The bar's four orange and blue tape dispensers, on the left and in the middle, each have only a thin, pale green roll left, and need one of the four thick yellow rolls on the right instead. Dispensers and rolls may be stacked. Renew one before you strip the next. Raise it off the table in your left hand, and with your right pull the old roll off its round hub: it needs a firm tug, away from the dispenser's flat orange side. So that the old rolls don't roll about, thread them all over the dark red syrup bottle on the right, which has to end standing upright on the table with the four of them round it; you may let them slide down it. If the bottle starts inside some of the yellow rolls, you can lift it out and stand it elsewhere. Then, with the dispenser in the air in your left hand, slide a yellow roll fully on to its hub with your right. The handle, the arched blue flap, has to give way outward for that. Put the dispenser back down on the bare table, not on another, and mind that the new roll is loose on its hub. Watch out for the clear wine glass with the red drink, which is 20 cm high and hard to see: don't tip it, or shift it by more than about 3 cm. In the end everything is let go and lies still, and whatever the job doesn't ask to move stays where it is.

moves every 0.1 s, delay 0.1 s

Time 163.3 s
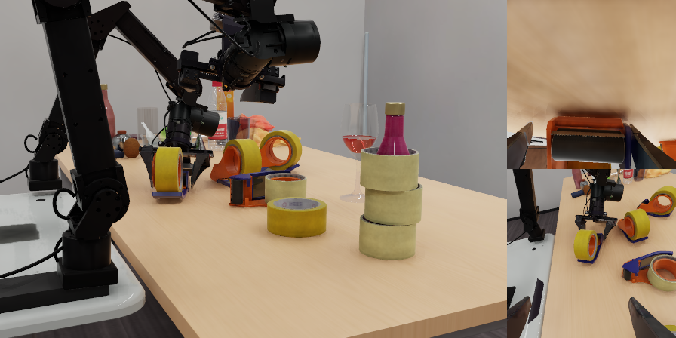C511 R479513492464539585593519531087 L449569569493582443600504494086

L503497499
L502488504
L502478509
L503464512501501499500
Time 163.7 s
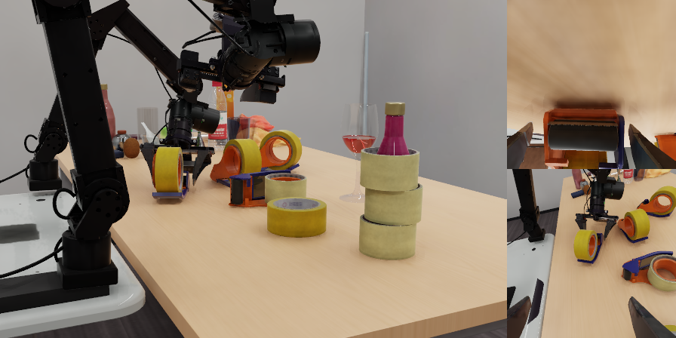C511 R479513492464539585593519531087 L451566570495582442600503495086

L502457512502502499500
L508456497508507498500
L514459483512512496500
L519464474515514495500
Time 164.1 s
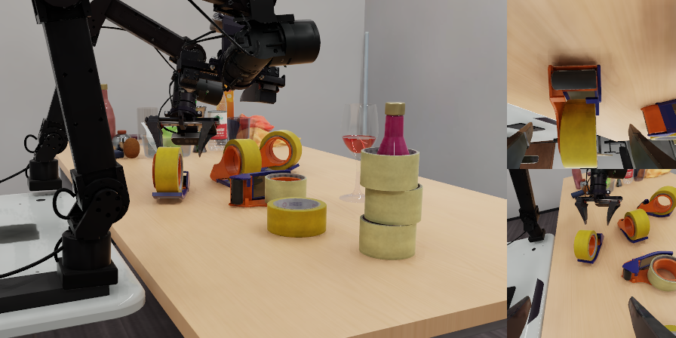C511 R479513492464539585593519531087 L455550571496585448599498489086

L520468475516513495500
L520474477516512495500
L521478477516512495500
L522487477516512495500
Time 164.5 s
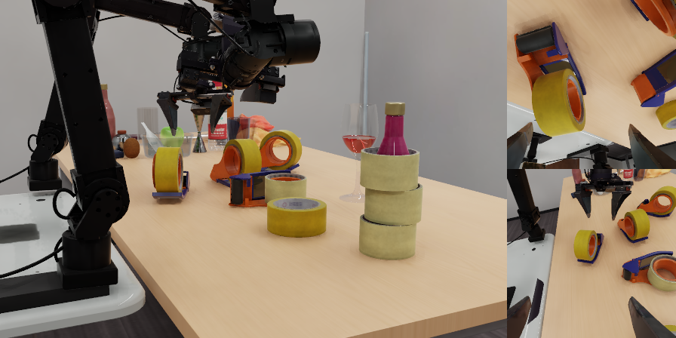C511 R479513492464539585593519531087 L463537560496594466595493469086

L522491477517512494500
L523498478517512494500
L524503479517512494500
L525510479517512493500
